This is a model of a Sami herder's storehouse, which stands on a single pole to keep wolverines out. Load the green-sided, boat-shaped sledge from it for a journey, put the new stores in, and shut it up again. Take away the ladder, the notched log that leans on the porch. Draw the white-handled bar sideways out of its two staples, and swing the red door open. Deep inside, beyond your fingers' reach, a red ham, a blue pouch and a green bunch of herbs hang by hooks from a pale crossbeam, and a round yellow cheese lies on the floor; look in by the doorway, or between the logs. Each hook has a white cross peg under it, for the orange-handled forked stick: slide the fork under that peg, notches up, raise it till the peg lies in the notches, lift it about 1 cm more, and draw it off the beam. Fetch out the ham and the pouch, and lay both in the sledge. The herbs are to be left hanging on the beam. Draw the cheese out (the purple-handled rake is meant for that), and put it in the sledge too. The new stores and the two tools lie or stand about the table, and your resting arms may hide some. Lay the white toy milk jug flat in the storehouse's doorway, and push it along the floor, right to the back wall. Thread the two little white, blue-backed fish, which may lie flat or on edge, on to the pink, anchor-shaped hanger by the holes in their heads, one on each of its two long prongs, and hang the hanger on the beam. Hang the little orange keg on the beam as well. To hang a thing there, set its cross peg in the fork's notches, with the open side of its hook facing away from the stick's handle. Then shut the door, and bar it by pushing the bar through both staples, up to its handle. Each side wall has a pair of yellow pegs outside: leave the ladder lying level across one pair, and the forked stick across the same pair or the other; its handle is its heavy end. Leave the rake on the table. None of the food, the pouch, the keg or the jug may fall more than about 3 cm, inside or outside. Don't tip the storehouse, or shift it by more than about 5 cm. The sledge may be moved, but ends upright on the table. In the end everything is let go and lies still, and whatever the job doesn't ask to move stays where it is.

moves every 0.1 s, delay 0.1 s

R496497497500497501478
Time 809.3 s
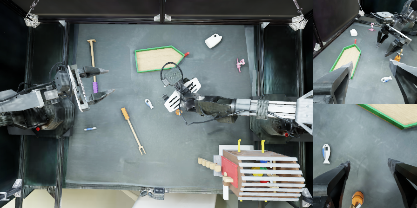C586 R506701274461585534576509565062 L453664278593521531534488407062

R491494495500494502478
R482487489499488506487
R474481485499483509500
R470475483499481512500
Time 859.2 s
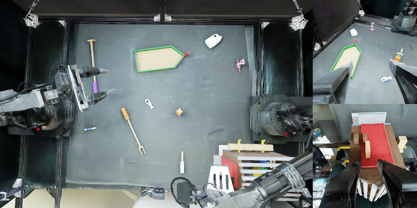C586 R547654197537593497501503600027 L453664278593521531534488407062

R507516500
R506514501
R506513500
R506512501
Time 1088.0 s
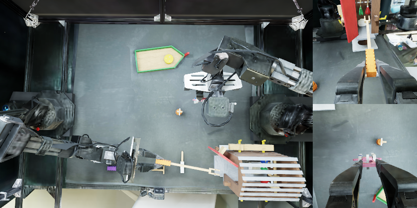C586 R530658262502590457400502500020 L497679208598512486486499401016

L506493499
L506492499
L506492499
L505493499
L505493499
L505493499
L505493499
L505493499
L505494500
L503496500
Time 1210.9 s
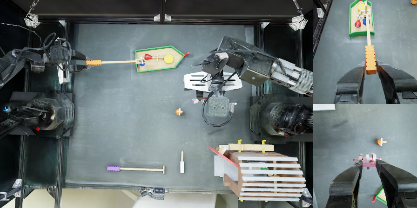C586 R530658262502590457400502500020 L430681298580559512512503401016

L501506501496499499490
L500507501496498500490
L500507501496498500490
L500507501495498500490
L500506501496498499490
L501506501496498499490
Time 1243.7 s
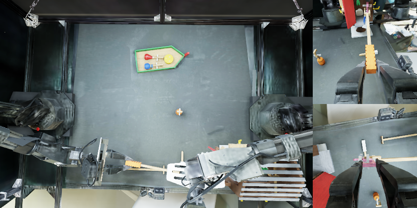C586 R517659200498591458401503512020 L470674208597521486486499401016

R498509501
R498512501
R500511502
R501510502
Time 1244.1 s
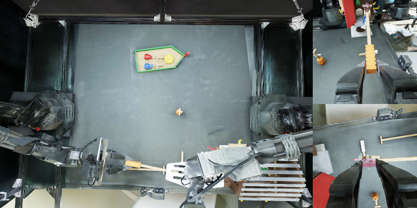C586 R517660200497591458401502512020 L470675208597521486486499401016

R501508502
R501507502
R501507502
R501508502
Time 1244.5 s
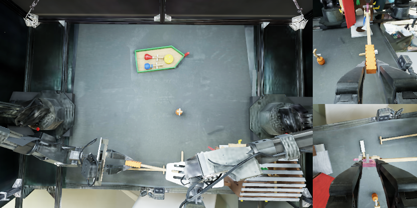C586 R516660200497591458401502512020 L470675208597521486486499401016

R501508502
R501507502
R501506501
R501506501
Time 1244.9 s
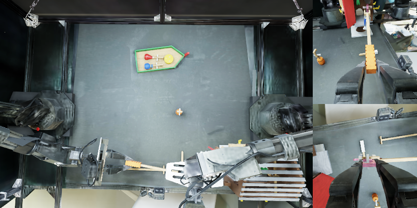C586 R516661200497591458401502512020 L470675208597521486486499401016

R502505501
R501506502
R501505502
R501506502
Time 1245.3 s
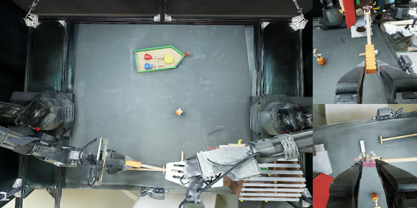C586 R516661200497591458401502512020 L470675208597521486486499401016

R501506502
R502506501
R501505502
R502505501
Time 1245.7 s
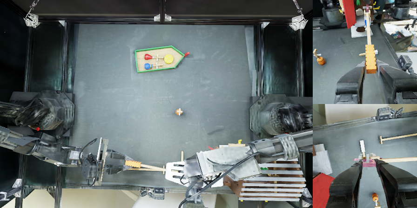C586 R516661201497591458401502512020 L470675208597521486486499401016

R501505501
R502505501
R502505501
R501505502
R501505501
R502505501
R502505501
R502505501
R501505501
R502505501
R502505501
R501505501
R501503501
R501503501
R501503501
R501502501
R501500501
R501498501
R500501500
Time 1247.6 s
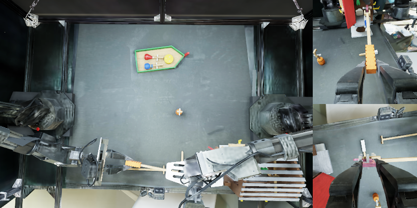C586 R517661201498591458401503512020 L470675208597521486486499401016

R499504500
R499504500
R499503500
R500503500
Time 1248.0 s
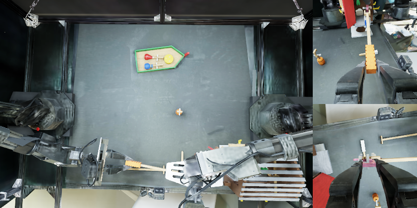C586 R517661201497591458401503512020 L470675208597521486486499401016

R501503501
R500503501
R501503501
R501503501
R501503501
R501503501
R501503501
R501502500
R500503500
R500502500
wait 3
R500501500499501499519
R500501500499501499519
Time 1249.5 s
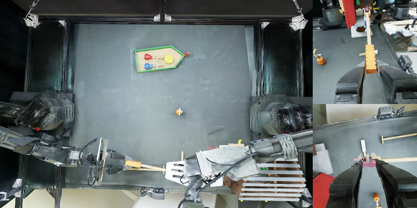C586 R517662201498591458401503512021 L470675208597521486486499401016

R501501500500500500516
hold
hold
hold
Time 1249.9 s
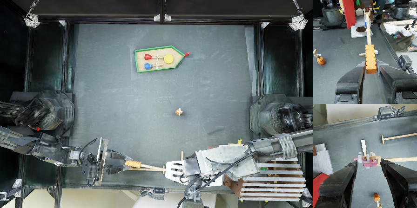C586 R517662201498591458401504512037 L470675208597521486486499401016

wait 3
R500497501
R500495502
R500489504
R500484506
R499477509
R499472511
R499466516
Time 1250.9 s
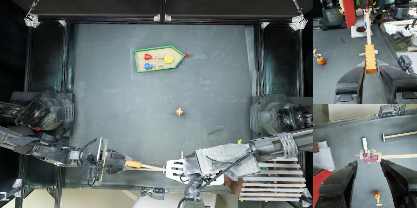C586 R517660202500591458401505512037 L470675208597521486486499401016

R499463519
R499480526
R498498532
R498507529
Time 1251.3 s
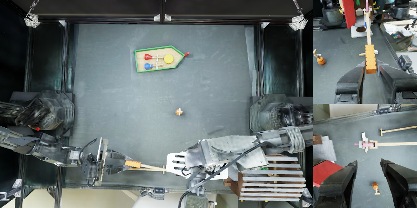C586 R517652210499591458401505512037 L470675208597521486486499401016

R498514529499500501500
R499519529
R499521531499499501500
R498521533
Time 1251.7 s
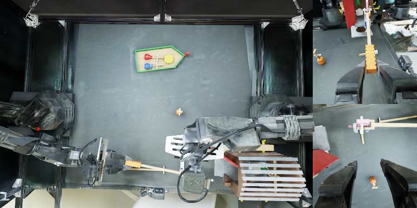C586 R517659220499591458401504511037 L470675208597521486486499401016

R499523532500499501500
R498524531
R498526532
R498528532499499499500
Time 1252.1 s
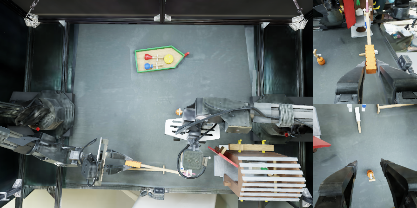C586 R516666231498591458400502509037 L470675208597521486486499401016

R498527532
R499528532
R499528532499500499500
R499526530
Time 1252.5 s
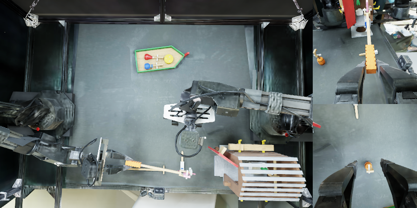C586 R515675243498591458400502508037 L470675208597521486486499401016

R499518521
R499515516499499499500
R500514514
R500514515
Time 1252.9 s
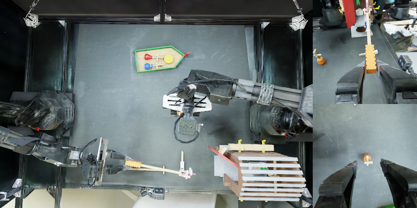C586 R515681250499591458400502507037 L470675208597521486486499401016

R500513514
R500510511
R501508509
R501507508
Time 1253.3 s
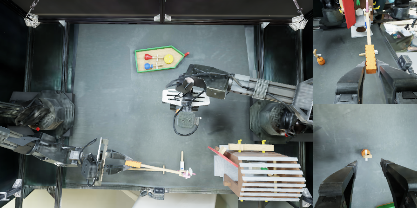C586 R514685255499590457400502507037 L470675208597521486486499401016

R501507508
R501507507
R501507507
R501505505
